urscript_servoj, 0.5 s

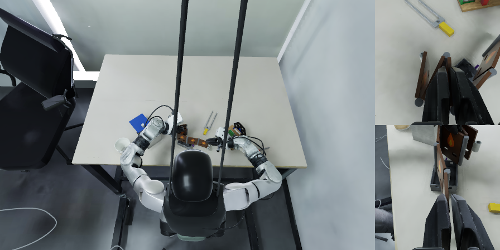R joints -40 -64 38 -2 55 13 44, 298 -79 94, 27 86 -43, 95 -32 -4, 4. L joints -68 50 -45 10 -43 44 -43, 358 43 104, 29 -70 -65, -92 -39 1, 4. Camera -163 33 1019, 51 -1 -86, 1 -100 2
servoj([-0.6921, -1.1083, 0.6717, -0.0267, 0.9685, 0.2242, 0.7758]) # right
rq_move(244) # right
servoj([-1.1806, 0.8813, -0.7790, 0.1829, -0.7446, 0.7641, -0.7579]) # left
rq_move(244) # left

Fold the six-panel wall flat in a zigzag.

servoj([-0.4213, -1.2230, 0.5471, -0.5584, 1.2580, 0.3539, -0.0281]) # right
rq_move(255) # right
servoj([-1.0464, 0.7889, -0.5042, -0.0684, -1.0183, 1.1551, -0.1059]) # left
rq_move(255) # left
